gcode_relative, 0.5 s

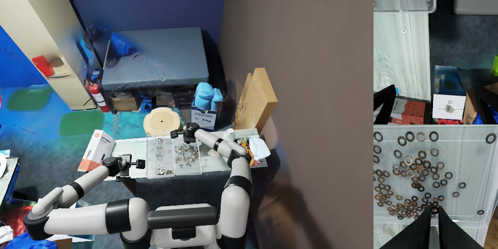R 505 -49 69, -7 9 -99, 100 1 -7, 9. L 312 284 159, 2 0 -100, -100 0 -2, 89. Camera -87 -8 1194, 54 -3 -84, -8 -100 -1

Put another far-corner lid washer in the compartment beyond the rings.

T1 G91 G1 X-48.2 Y54.2 Z10.5 A-3.1 B4.4 C-0.1 S3.0
T2 G91 G1 X0.0 Y0.0 Z0.0 A0.0 B0.0 C0.0 S89.0
